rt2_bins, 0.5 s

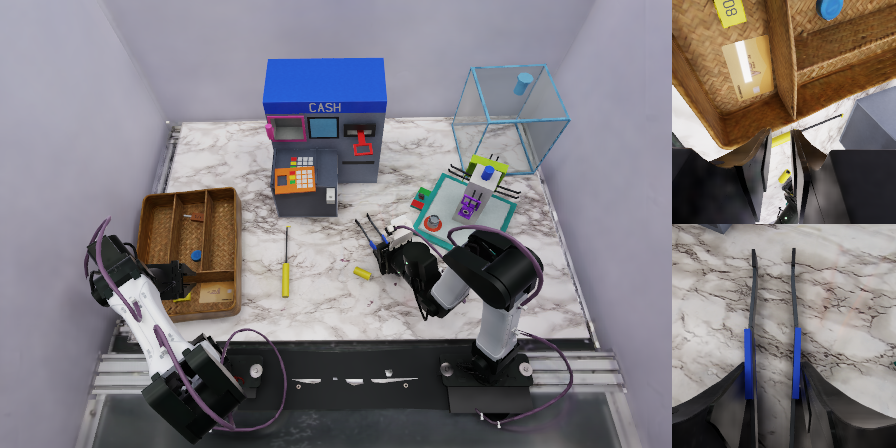R 311 -91 18, 83 44 -35, 47 -88 0, 39. L 180 369 133, 43 2 -90, 90 2 43, 14. Camera -160 21 979, 49 1 -87, 0 -100 -1

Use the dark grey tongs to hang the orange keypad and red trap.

0 128 128 152 128 127 128 142 128 128 128 128 128 128 212
